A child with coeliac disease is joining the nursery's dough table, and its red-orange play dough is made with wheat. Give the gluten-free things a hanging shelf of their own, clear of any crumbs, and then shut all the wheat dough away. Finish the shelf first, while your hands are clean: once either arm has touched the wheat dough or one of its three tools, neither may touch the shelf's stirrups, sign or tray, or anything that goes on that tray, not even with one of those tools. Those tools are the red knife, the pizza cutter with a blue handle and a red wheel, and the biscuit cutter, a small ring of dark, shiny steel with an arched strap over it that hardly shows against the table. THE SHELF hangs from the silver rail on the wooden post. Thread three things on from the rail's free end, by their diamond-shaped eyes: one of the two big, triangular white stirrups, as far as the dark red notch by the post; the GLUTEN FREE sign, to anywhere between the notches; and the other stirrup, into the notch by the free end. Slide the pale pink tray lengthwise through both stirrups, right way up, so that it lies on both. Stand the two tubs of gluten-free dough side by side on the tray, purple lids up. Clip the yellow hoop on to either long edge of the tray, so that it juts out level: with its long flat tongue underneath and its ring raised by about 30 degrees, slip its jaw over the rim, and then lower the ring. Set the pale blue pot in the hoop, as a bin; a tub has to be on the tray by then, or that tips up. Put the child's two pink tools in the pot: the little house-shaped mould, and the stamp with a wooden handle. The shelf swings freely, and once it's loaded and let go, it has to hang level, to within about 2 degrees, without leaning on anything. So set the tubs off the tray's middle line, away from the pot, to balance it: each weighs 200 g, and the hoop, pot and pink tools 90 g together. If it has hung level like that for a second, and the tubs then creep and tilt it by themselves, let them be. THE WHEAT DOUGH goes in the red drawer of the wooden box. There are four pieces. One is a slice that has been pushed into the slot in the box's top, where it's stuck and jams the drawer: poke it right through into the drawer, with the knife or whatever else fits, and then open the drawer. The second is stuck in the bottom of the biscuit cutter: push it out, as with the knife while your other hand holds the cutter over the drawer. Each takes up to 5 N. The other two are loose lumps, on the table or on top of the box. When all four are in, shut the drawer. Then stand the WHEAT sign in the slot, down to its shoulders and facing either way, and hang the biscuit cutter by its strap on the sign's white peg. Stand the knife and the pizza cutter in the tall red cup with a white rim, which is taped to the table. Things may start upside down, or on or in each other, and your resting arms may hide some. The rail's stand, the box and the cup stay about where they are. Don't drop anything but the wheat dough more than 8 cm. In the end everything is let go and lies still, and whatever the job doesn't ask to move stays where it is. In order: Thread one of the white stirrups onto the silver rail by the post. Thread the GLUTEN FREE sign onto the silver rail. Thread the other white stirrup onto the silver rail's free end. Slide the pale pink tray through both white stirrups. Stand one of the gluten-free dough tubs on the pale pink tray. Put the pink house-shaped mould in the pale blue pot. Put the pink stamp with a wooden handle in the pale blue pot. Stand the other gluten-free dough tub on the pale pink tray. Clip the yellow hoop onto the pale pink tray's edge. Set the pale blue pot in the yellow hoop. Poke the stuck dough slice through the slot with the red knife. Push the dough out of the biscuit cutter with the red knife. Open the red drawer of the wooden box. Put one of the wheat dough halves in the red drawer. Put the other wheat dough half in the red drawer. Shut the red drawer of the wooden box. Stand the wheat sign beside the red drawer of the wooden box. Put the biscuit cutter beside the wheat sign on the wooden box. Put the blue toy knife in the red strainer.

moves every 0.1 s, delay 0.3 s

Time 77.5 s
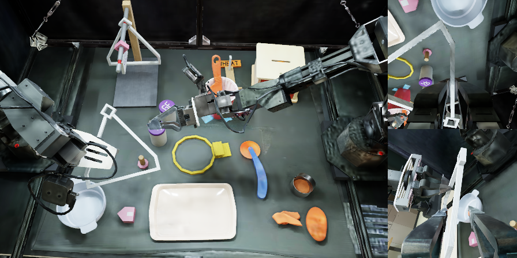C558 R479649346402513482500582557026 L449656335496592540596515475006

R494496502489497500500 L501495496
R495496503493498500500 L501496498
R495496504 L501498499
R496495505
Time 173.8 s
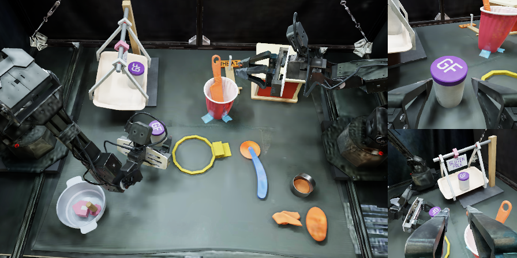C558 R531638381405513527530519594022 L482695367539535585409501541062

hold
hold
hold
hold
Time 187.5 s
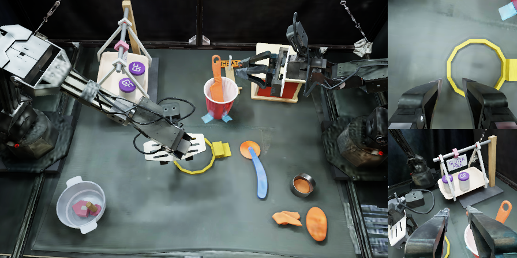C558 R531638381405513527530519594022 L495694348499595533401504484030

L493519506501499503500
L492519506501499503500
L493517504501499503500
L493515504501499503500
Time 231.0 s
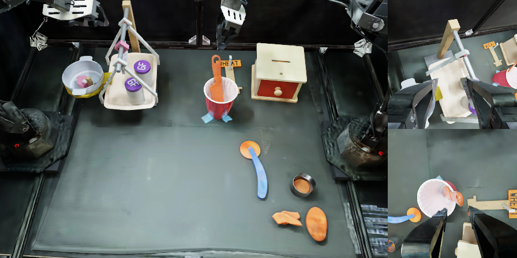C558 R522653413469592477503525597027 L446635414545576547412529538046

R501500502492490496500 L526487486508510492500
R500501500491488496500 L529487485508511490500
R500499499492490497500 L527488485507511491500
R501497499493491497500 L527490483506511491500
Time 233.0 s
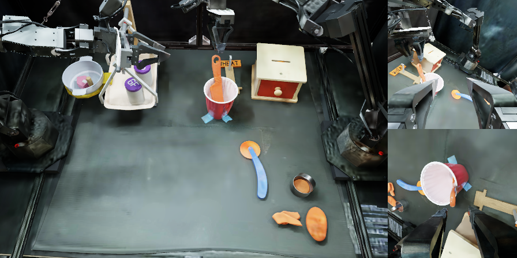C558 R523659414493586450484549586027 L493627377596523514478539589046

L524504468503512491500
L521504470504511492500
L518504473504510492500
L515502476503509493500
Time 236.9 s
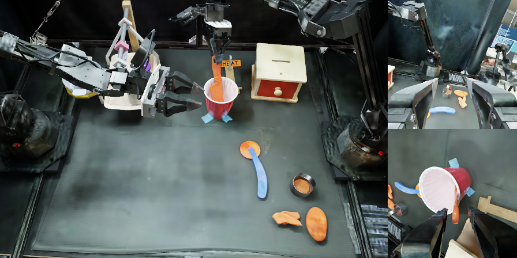C558 R522666409494586449483549586027 L510633352598499482517529594046

R501505495
R501503496
R501503496
R501502496
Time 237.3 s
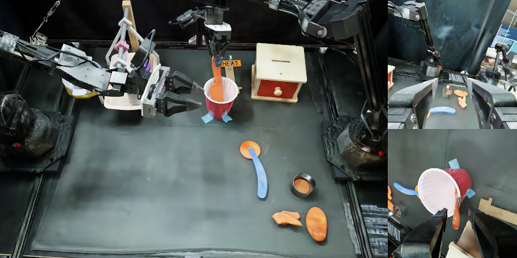C558 R521667408494586449483549585027 L510633352598499482517529594046

R501502496
R500502497
hold
hold
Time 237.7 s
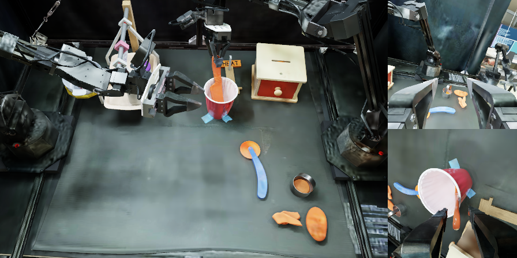C558 R522667408495586449483549585027 L510633352598499482517529594046

hold
hold
hold
hold
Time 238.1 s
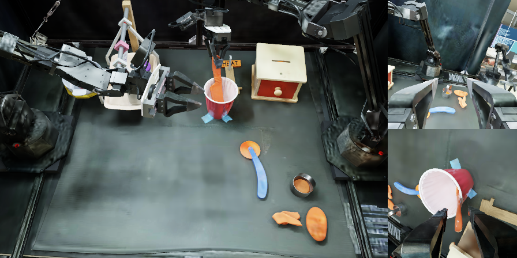C558 R522667407495586449483550585027 L510633352598499482517529594046

R500500501500500500473
R500500501500500500473
R501501501500500500487
hold
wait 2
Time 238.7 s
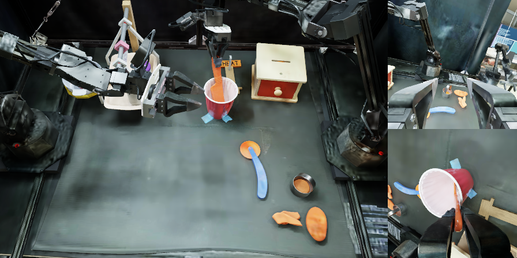C558 R522667407495586449482549585005 L510633352598499482517529594046

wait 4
R500497500
R500494500
R501485497504500501497
R501476495507501502497
R502468489512501504497
R503465483516500504497
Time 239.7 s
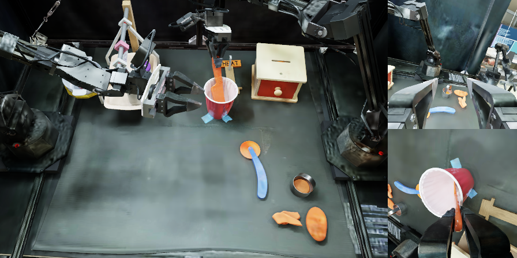C558 R522666407495586450482549585005 L510633352598499482517529594046

R504462479519500505497
R505461478519500505497
R505458479519500505497
R506456482519500505497
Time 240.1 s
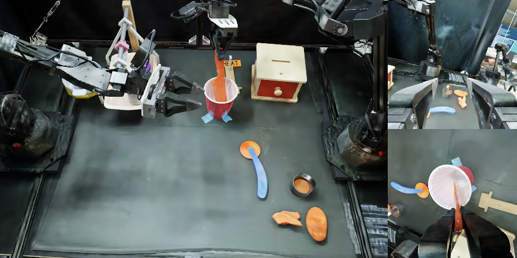C558 R523654403490594466480532593005 L510633352598499482517529594046

R510458485516502505497
R515460489514503505497
R523473503509505503497
R530484513505506501497
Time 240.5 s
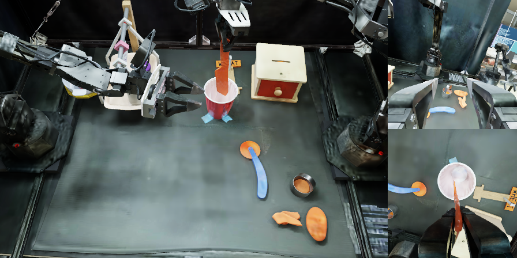C558 R526637396484598488478509597005 L510633352598499482517529594046

R530494518502507500497
R532499523501508499497
R533503525500508498497
R533504526499508498497
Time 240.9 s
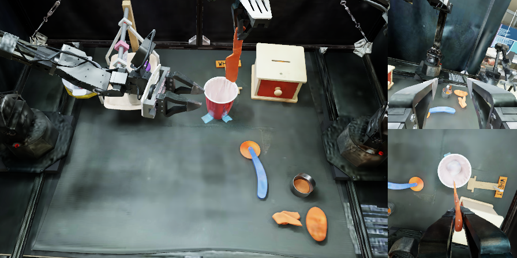C558 R537628398479598497484499599005 L510633352598499482517529594046

R523505519499506498497
R523506519499506498497
R527507519499506498497
R533507524499508498497
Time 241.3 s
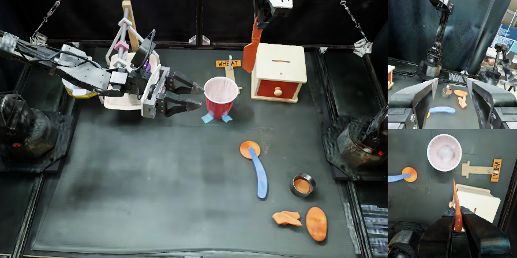C558 R547627405479598499492499600005 L510633352598499482517529594046

R524507519499507499497
R524509518499506498497
R527511519499506498497
R530512522499507498497
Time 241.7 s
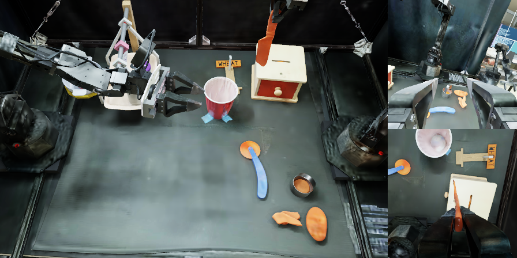C558 R557627410479598501498499600005 L510633352598499482517529594046

R524510519499507498497
R518511516499505498497
R515512514498504498497
R515512513498504498497
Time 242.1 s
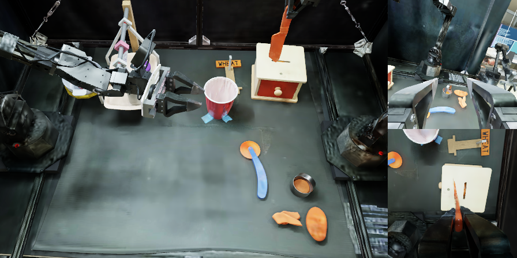C558 R567629415480598503504498600005 L510633352598499482517529594046

R513511512499504499497
R510510510499503499497
R507509509499503499497
R507510508498502498497
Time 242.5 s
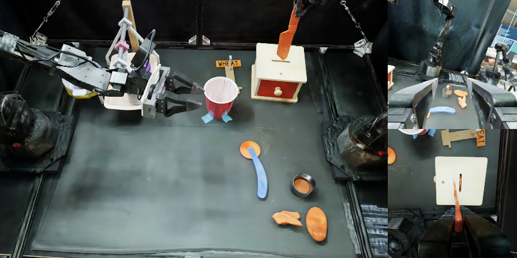C558 R572630418481598503507498600005 L510633352598499482517529594046

R505509507498502499497
R505509507498502499497
R505509508498502499497
R504509508498502499497
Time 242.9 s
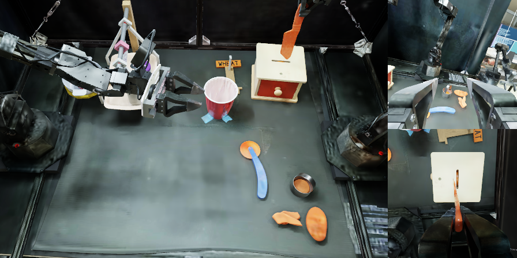C558 R574631420481598504509498600005 L510633352598499482517529594046

R503509506
R501508505
R500507504
R500507504
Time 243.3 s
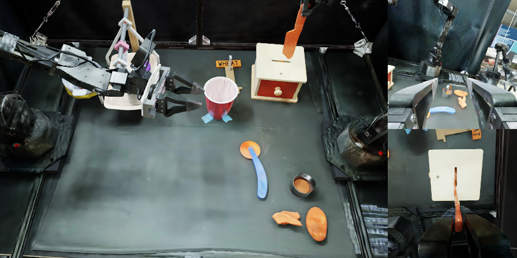C558 R576632421480598504510498599005 L510633352598499482517529594046

R500507504
R500507504
R499506504
R499505504
R500504502
R500502501
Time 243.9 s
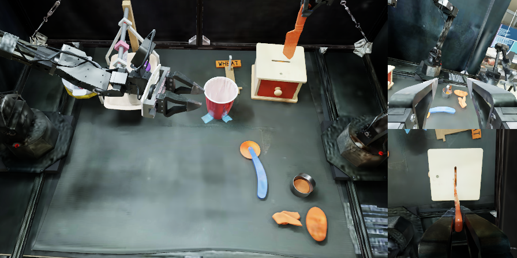C558 R576633421481598503510499599005 L510633352598499482517529594046

hold
hold
hold
R499502500501501500497
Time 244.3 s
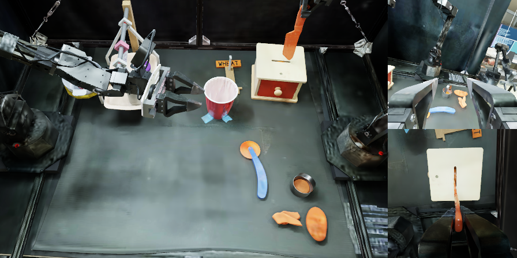C558 R576634422481598502511500599005 L510633352598499482517529594046

R498503500
R498505500502501499497
R497505499
R496503498
R497501498
R498499498
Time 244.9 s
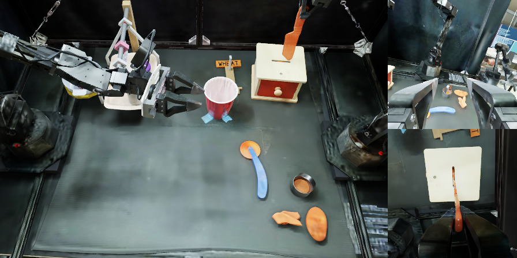C558 R576636423482598504513498599005 L510633352598499482517529594046

R499499498
R499499498
R499499498
R499499498
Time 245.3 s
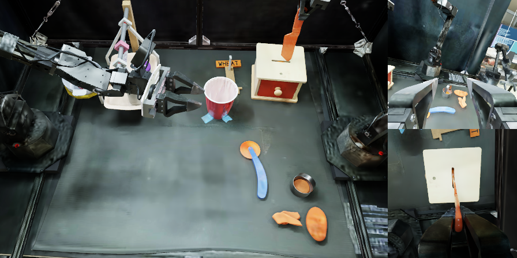C558 R576636422482598504512498599005 L510633352598499482517529594046

R499499498
hold
hold
hold
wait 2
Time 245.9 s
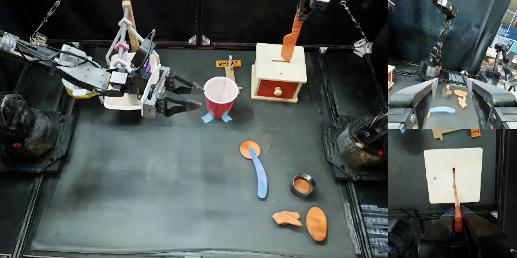C558 R575636422482598504512498599005 L510633352598499482517529594046

hold
R500501500
R500502500
R500505501
R500507501
R500506501
R500505501
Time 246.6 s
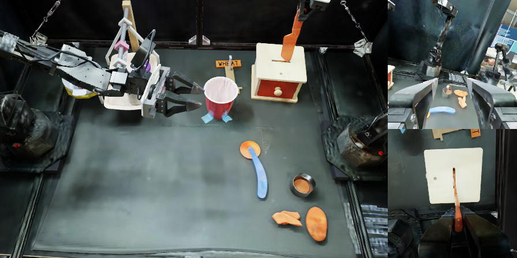C558 R575637422482598504512498599005 L510633352598499482517529594046

R500506500
R500506501
R500505501
R500505502
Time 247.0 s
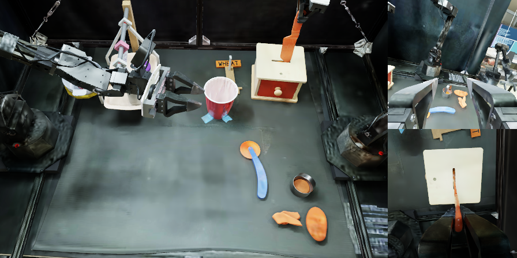C558 R575638422482598505512497599005 L510633352598499482517529594046

R500506501
R500505502
R500505502
R500505501
R500505501
R500505501
R500505501
R500504501
R500504502
R500504501
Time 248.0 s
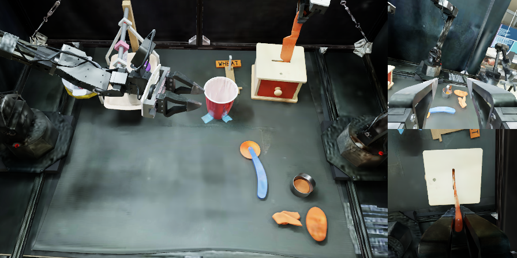C558 R575638422481598506512497599005 L510633352598499482517529594046

R500503501
R500503501
R500503501
R500504501
R500504501
R499504501
R498504501
R495506501
R493507501
R494507501
R495509501
R496511502
R497512502
R498513502
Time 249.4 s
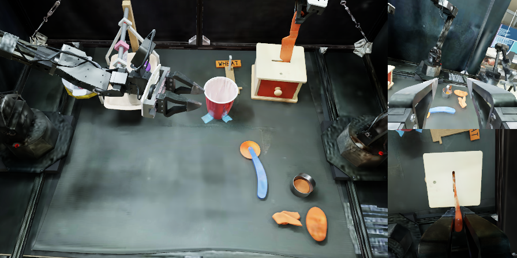C558 R573638422481598506513496599005 L510633352598499482517529594046

R500515501
R502514501
R503513501498500497496
R504512501498500497496
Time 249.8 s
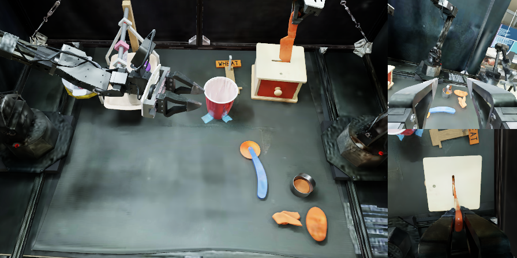C558 R571639422479597507512495599005 L510633352598499482517529594046

R506512501498500497497
R506512501498500496497
R507512501497501496497
R507511501497500496497
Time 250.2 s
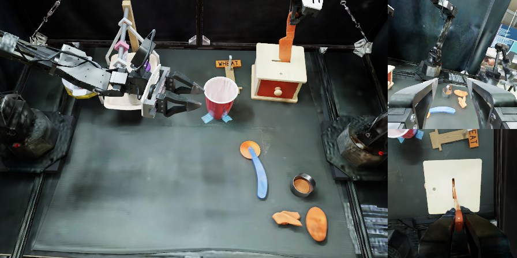C558 R570640422478597508512495599005 L510633352598499482517529594046

R507511501497500496497
R507511501498501496497
R507510501498501496497
R507511501498500496497
R507510501497500496497
R507510501497500496497
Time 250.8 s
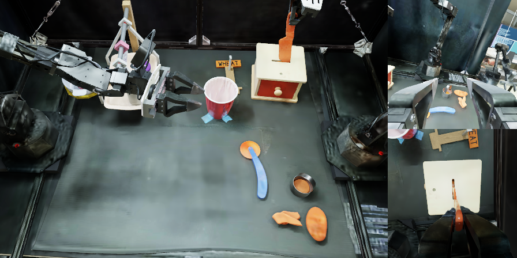C558 R570640422478597508512495599005 L510633352598499482517529594046

R507510501498500496497
R507510501498500496497
R507510501498500496497
R507509501498500497497
R508509501498500496497
R507509501498500496497
R507509501498500496497
R506507501498500497497
R504504500499500498497
R502498500499500500497
R500492501500500501497
R504490500500500505497
R508488500500500510497
R510487500501500513497
R509487499502500513497
R507488498502500512497
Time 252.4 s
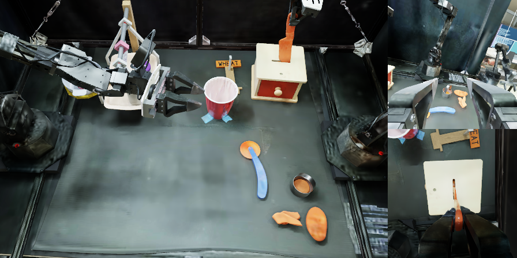C558 R572640422473596506512497599004 L510633352598499482517529594046

R505490499502500510497
R504492500502500508497
R503494500501501506497
R502494500501501504497
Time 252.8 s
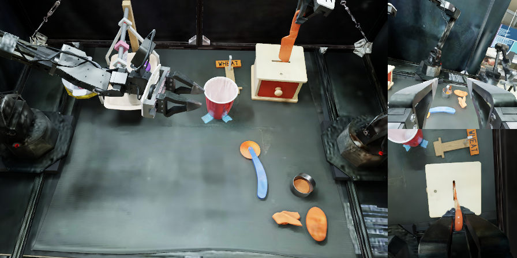C558 R574638422462592506511498599004 L510633352598499482517529594046

R501494500
R501494500
R501494499
R501494500
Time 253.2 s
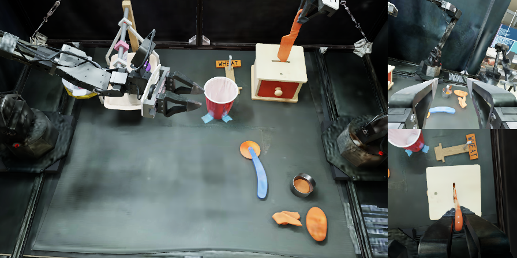C558 R575638422458591507512498599004 L510633352598499482517529594046

R501496500
R500497500
R500497500
R500498501
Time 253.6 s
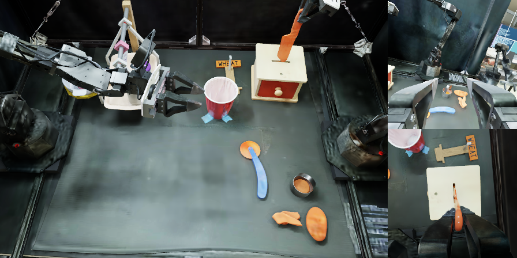C558 R575637422457590507512498599004 L510633352598499482517529594046

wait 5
R499500501
R499501501
R498505501
R498508500
R499512500
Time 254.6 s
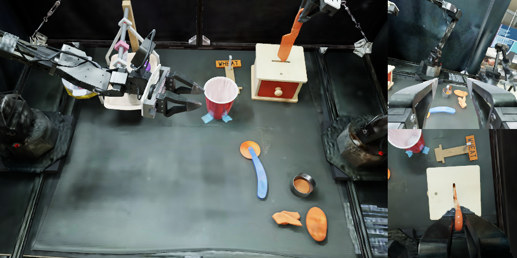C558 R575636422457590508512497599004 L510633352598499482517529594046

R499514500
R500513499
R501514499
R501515498
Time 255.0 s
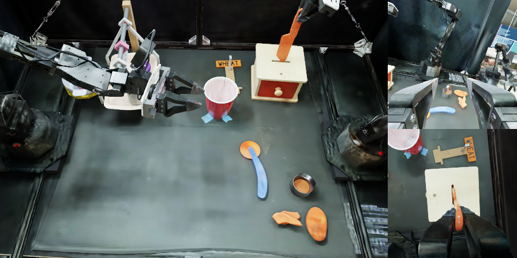C558 R574638422456589509513497599005 L510633352598499482517529594046

R501514498
R501513498
R501512498
R501510498
